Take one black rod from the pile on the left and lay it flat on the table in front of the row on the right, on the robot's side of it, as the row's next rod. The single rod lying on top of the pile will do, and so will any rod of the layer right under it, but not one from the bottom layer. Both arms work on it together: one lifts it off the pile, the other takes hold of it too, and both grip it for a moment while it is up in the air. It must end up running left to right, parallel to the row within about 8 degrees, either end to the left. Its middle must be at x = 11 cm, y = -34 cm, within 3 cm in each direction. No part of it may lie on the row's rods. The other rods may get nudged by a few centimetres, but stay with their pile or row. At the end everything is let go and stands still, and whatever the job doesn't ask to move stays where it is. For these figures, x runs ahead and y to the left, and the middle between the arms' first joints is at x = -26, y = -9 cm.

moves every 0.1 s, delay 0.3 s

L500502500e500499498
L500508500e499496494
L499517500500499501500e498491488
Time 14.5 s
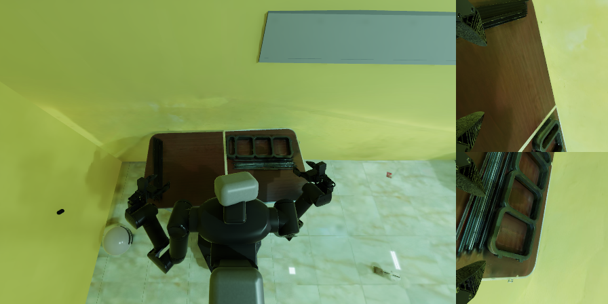C566 R625783357473558577594500533093e585776257 L404782333535558574591499458093e434764223

L499524499500498502500e497486482
L499530497500497501500e496481478
L498534493500495499500e496478476
L496536489500493499500e496474475
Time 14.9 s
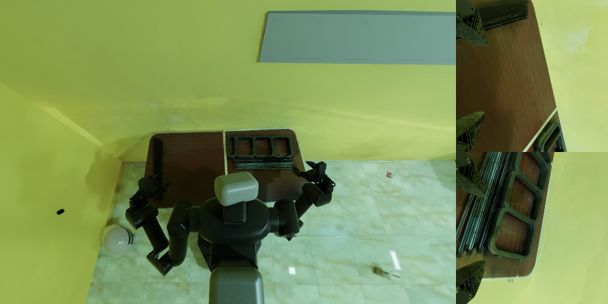C566 R625783357473558577594500533093e585776257 L404786334533557575591501459093e434762219

L492536484500490498500e495471474
L487536478499487497500e495469475
L481536471498484498500e496467477
L477533466498482498500e497467479
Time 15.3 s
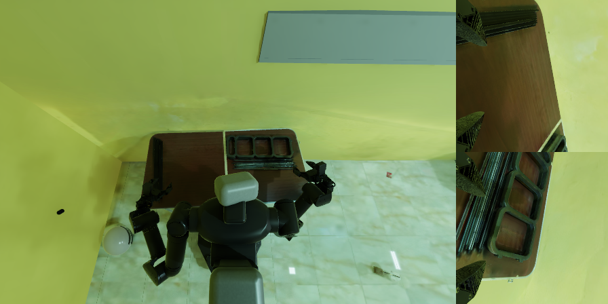C566 R625783357473558577594500533093e585776257 L402798333525554580595502468093e433752210

L474531462497482498500e497469482
L473527460496482499500e497472486
L475522462496484500500e498476489
L481517468496488500500e499482492
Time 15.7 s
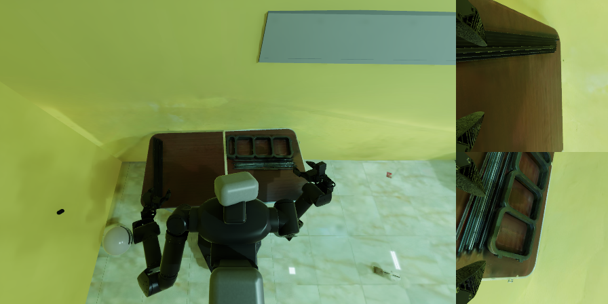C566 R625783357473558577594500533093e585776257 L392810322506553584600500493093e432740201

L489510479498493500500e499489496
L496504491e499495498
L500503497
hold
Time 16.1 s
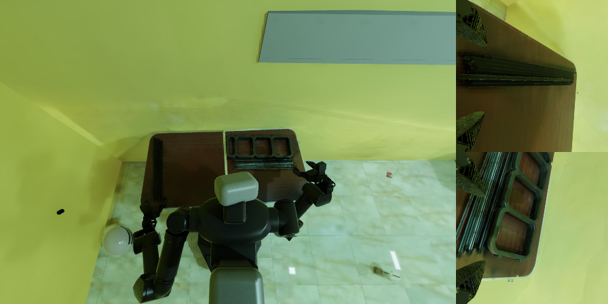C566 R625783357473558577594500533093e585776257 L383817309488557582599500514093e431731196

hold
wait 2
L499503504499501500460
L499506508499501500460
L499506511500501500460
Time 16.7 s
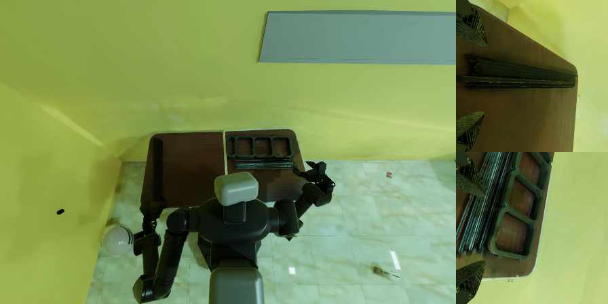C566 R625783357473558577594500533093e585776257 L383818307487557581599500515093e431731196

L500507511501501500462e480499509
L499507511501501500477e478497509
L502510509499502500487
L500508509
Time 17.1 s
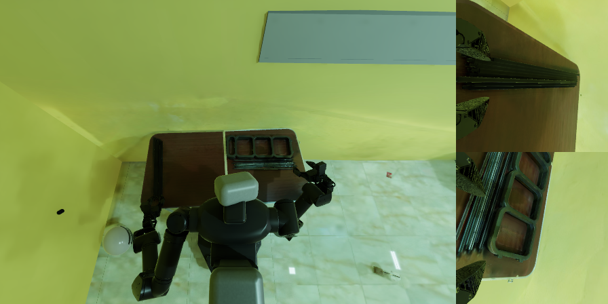C566 R625783357473558577594500533093e585776257 L382820310488557581599500515050e428732198

L500507512500502500500
L500507511
L500507511
L500504507500500500468
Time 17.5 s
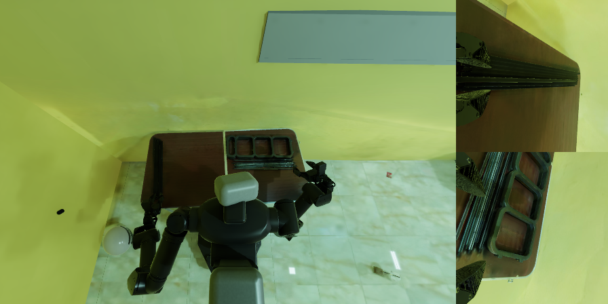C566 R625783357473558577594500533093e585776257 L382823314489557581599500513032e422733201

L500501503500500500468
L500500501500500500478
L501500501500500500494
L501500501500500500494
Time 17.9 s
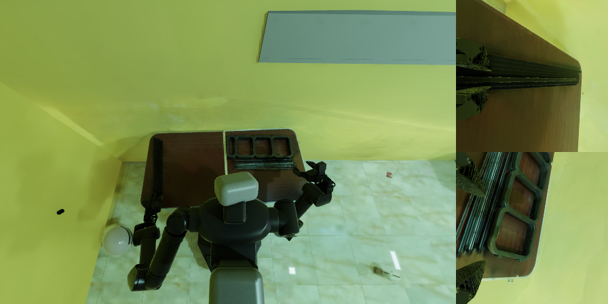C566 R625783357473558577594500533093e585776257 L381825317490557581599500512015e420735203

L501500501500500500494
L501494501
L501488501
L499484500
L498484500
L498484500e495487497
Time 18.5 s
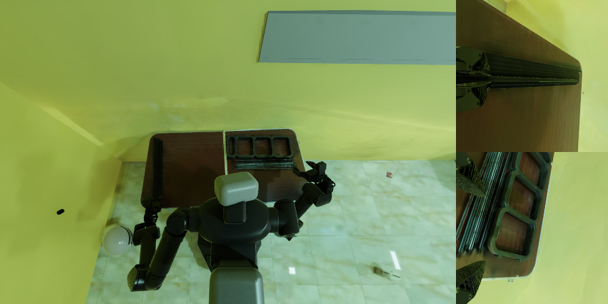C566 R625783357473558577594500533093e585776257 L382824318490558581599500512007e420734203

L499483500e495486497
L500483501
L499484501
L498490501
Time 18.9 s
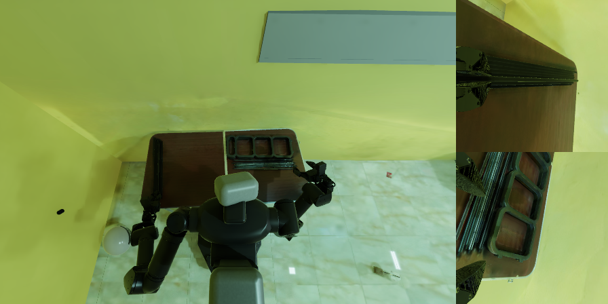C566 R625783357473558577594500533093e585776257 L382818317490558581599500512007e419730201

L499495500
L499498500
L499498500
L499498500
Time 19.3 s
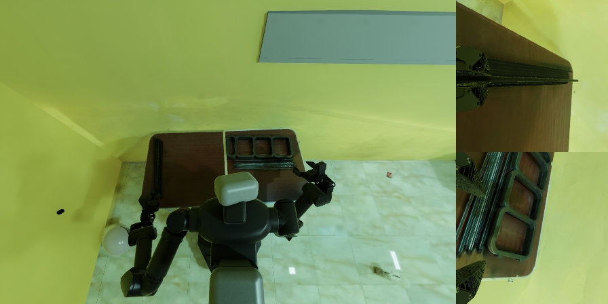C566 R625783357473558577594500533093e585776257 L382814318490558581599500512007e419727200

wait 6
L505502503500501499493e500503501
L518507510501504497493e500510504
L539512520502509494493e501520508
L559517528502514492493e501528513
L577517535503519491493e501535518
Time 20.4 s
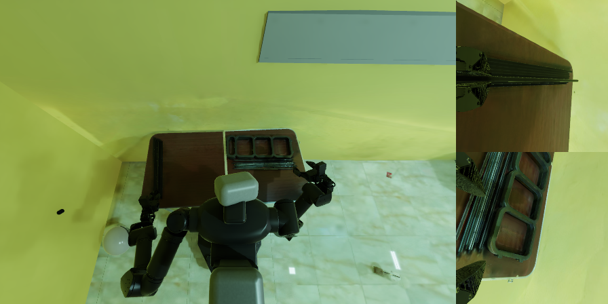C566 R625783357473558577594500533093e585776257 L383814318491557581599500511007e419728201

L592514540504522489493e502540524
L603509542505525489493e503544531
L612501540506529490493e503545537
L616495536506532491493e503544543
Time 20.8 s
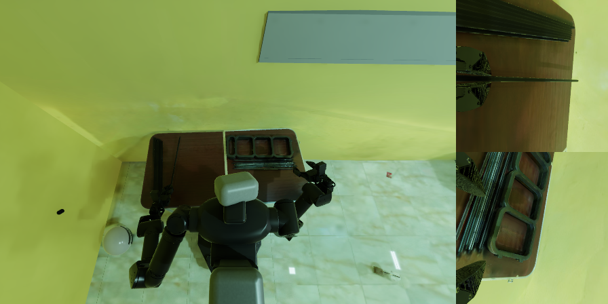C566 R625783357473558577594500533093e585776257 L409820330516554582599489488007e419739207

L615488530506533494493e504541549
L610483522506534497493e504537553
L602480514507535499493e505532556
L589480507507534501493e505526558
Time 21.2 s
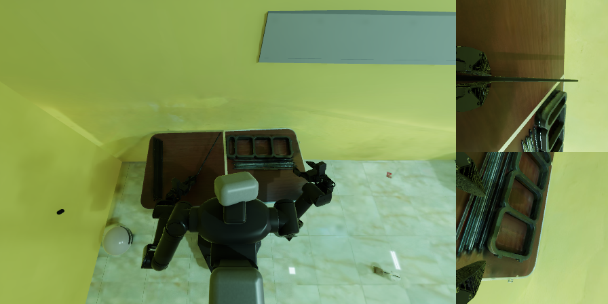C566 R625783357473558577594500533093e585776257 L454821346556545570582480447007e420756222

L575483501506532504493e504519557
L562485498506529507493e504513555
L548488497506526509493e504508552
L536491496505523509493e503504547
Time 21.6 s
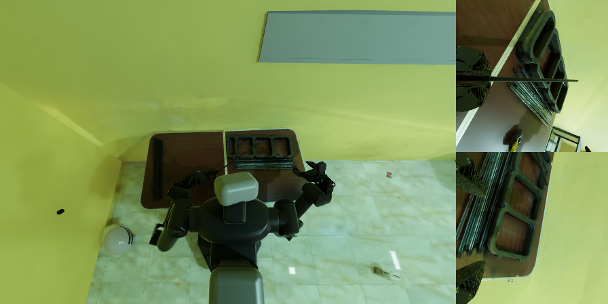C566 R625783357473558577594500533093e585776257 L493815351583541538547486413007e421769244

L525494497504519509493e503501540
L516496498504515509493e502499532
L510497499503510507493e501498523
L505498500502506504493e500498514
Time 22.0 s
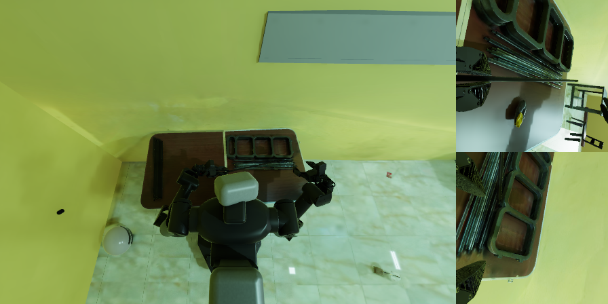C566 R625783357473558577594500533093e585776257 L511811350586550510514496401007e422772263

L502500499501503502493e500499506
hold
hold
hold
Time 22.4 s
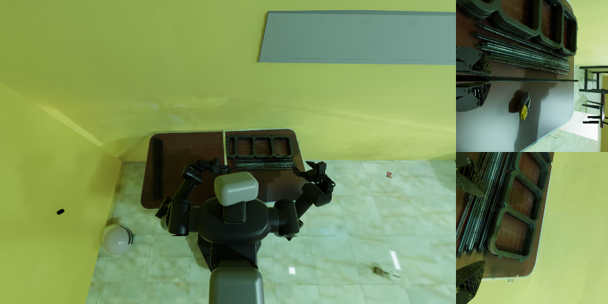C566 R625783357473558577594500533093e585776257 L514809350582557501501500400007e423772272

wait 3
R496499503500498499500e502500501
R486498512500492498500e507498502
R471498523500485495500e514497505
R455499531500478493500e519495507
R442503531499473492500e524493509
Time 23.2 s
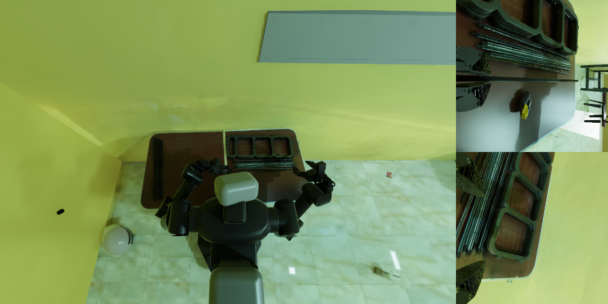C566 R624782358472558576593499536093e586776258 L514810350582557501501500400007e423772272

R434510526498469491500e527490510
R428518517496467490500e529488510
R427527504494466490500e530487510
R431534491493467491500e528485509
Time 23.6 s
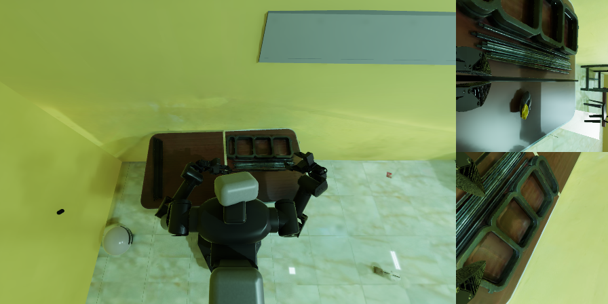C566 R604783369454562564576490564093e595774261 L514810350582557501501500400007e423772272

R441540479492469491500e527485508
R451542470491472492500e525485507
R463541465490476494500e521485506
R475536465491480495500e517487505
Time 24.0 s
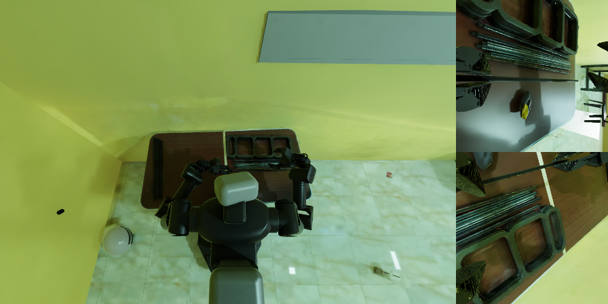C566 R575794368441574533535487593093e606768265 L514810350582557501501500400007e423772272

R485527471493486496500e513490503
R492516482495492498500e508494502
R497507493498497499500e503498501
hold
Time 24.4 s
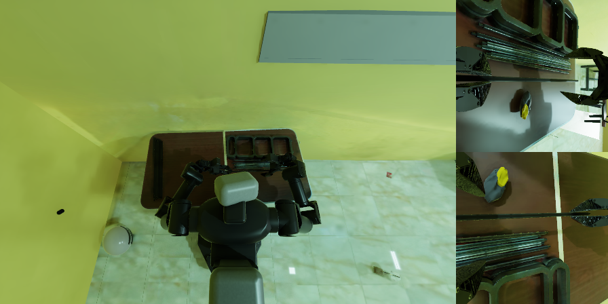C566 R562809354442581504503497600093e614763267 L514810350582557501501500400007e423772272

hold
hold
hold
R500500500500500500460
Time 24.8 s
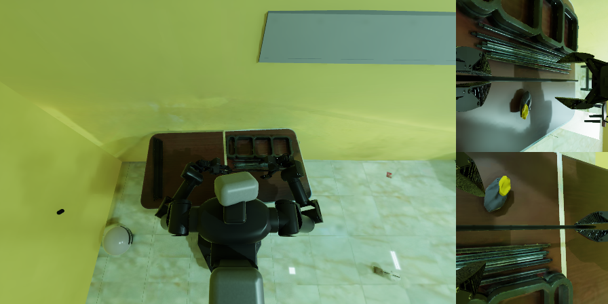C566 R561812350443582499498500600093e616761267 L514810350582557501501500400007e423772272

R500500500500500500460
R500500500500500500460
R500500500500500500460
R500500500500500500460
R500500500500500500460
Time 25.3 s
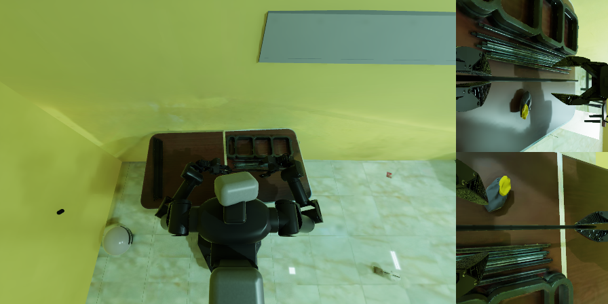C566 R561812350443582499498500600064e616761267 L514810350582557501501500400007e423772272

R500500500500500500468
R500500500500500500482
R500499500500500500493
R500499500500500500493
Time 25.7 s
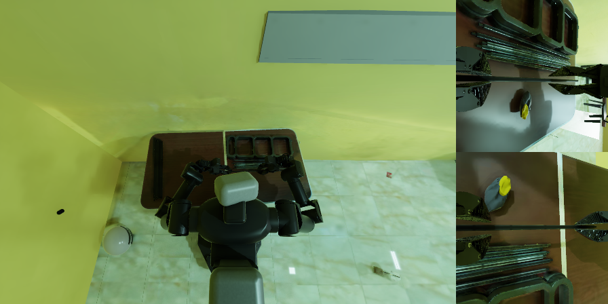C566 R561812350443582499498500600013e616761267 L514810350582558501501500400007e423772272

R500500500500500500493
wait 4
R504503500 L504503501
R509505501 L509506501
R512507501 L512507501
R513507501e513489500 L512507501
R513507501e514487500 L512507501
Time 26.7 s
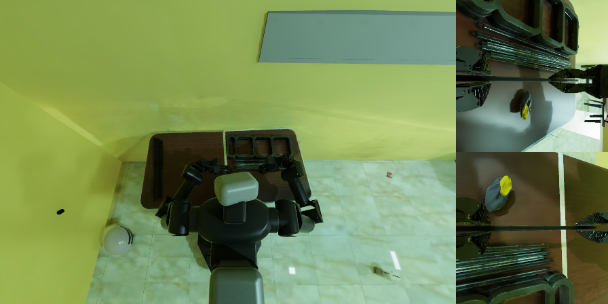C566 R562813350443582499498500600007e616761267 L515810350582558501501500400007e423772273

R513507501 L513507501
R512507501 L512508501
R512507501 L512507501
R512506502 L512507502
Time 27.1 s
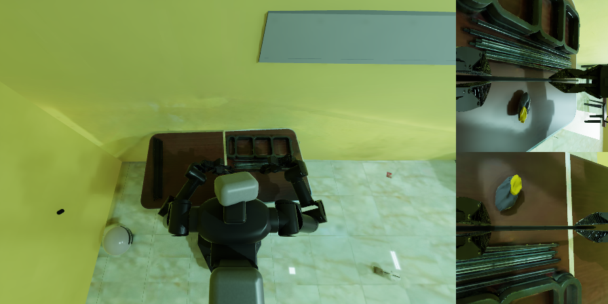C566 R566816351443582499498500600007e620758267 L520813350582558501501500400007e426773274

R513506502e507493501 L512507502
R513506502e508492502 L512507502
R512507501 L512508501
R512508501 L511508501
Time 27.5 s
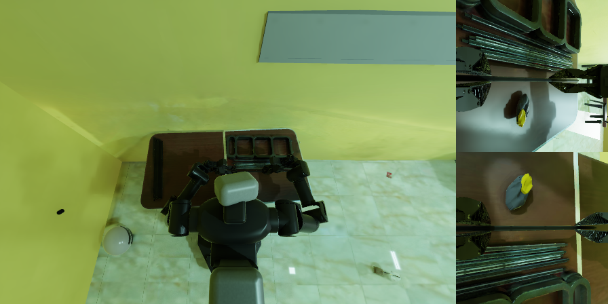C566 R571819351443582499498500600007e621757268 L524816351582558501501500400007e429774275

R512507502 L511508501
R512507502 L511508502
R511507502 L511508502
R511508502 L510509502
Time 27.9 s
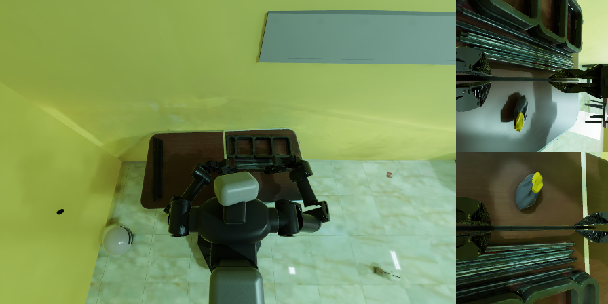C566 R576822352443582499498500600007e622755268 L529820351582558501501500400007e433775276

R510508502 L510510502
R509510501 L508511501
R507511501 L507512501e500499506
R504509501 L504511501e497498506
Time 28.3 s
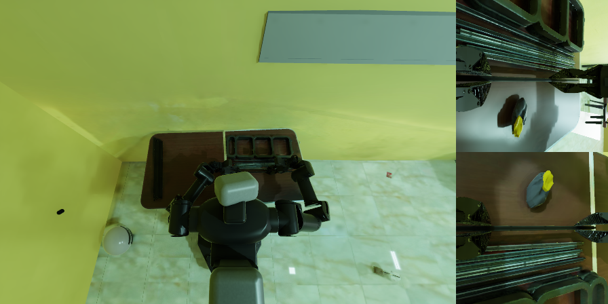C566 R580825352443582499498500600007e622755269 L533823352582557501501500400007e436775278

R500508501 L500509501
R499505501 L499506501
R500503501 L499505500
R500501501500500500514 L500502501500499500514
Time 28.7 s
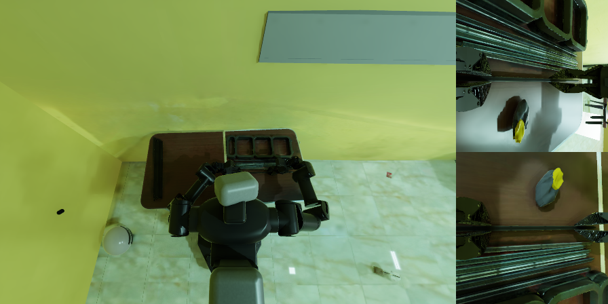C566 R582829352443582499498500600007e622756270 L536827352582557501501500400007e436775280

R500501501500500500512 L500502501500499500512
R500501501500500500510 L500501500500500500510
hold
hold
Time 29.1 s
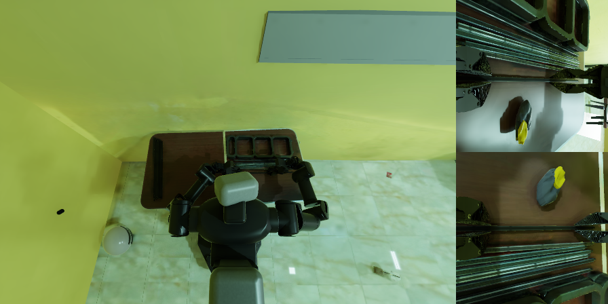C566 R582830353443582499498500600012e621756270 L535829352582557501501500400012e436775280

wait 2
R501495499 L498495501
R503490499 L496489501
R504485500500500500527 L495486501500499500526
R504485501501500500527 L494486501500499500526e489497502
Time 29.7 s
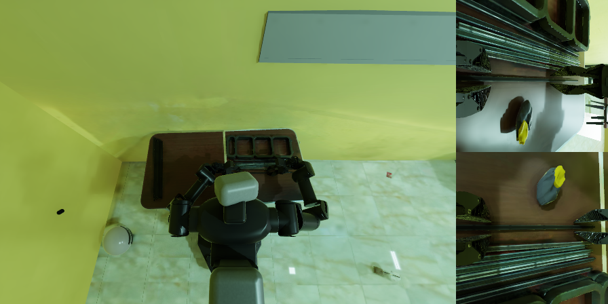C566 R582830353443582499498500600018e622756271 L535829352582558501501500400018e436775280

R504485500501500500540 L494486500500500499540e489496503
R504485499500500500540 L494486502501500500540
R504485500500500500540 L495486502501500500540
R504485500500500500530e510489499 L494485502501500500529
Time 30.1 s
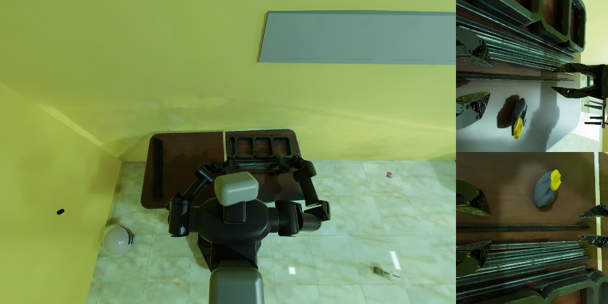C566 R583825353443582499498500600043e623754270 L533824352582557501501499400043e433774280

R504485500500500501517e510488499 L494486501500500500516
R504486499500500500507 L494486501500500500507
R502492500 L496491502
R501496500 L498496502
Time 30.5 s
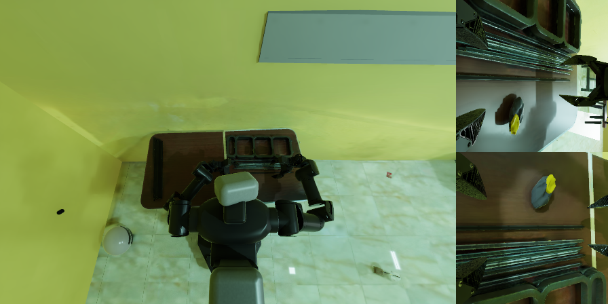C566 R585819353443582499498500600088e626751269 L531818352582557501501500400088e431773280

L500498501
hold
hold
hold
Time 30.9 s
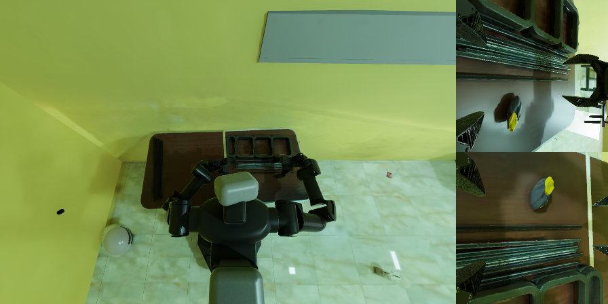C566 R586817353443582499498500600093e627750269 L530816352582558500501500400092e430773280

hold
hold
hold
hold
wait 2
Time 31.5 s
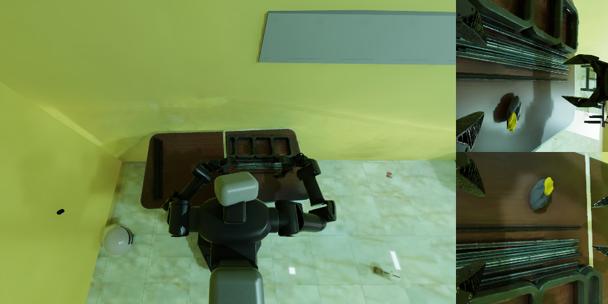C566 R586817353443582499498500600093e627750269 L530815352582557500501500400092e430773280

hold
hold
hold
hold
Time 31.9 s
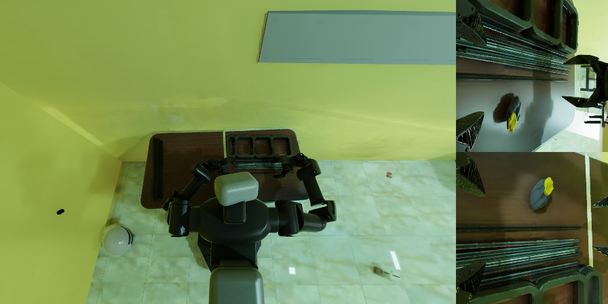C566 R586817353443582499498500600093e627750269 L530815352582557501501500400092e430773280

hold
hold
hold
hold
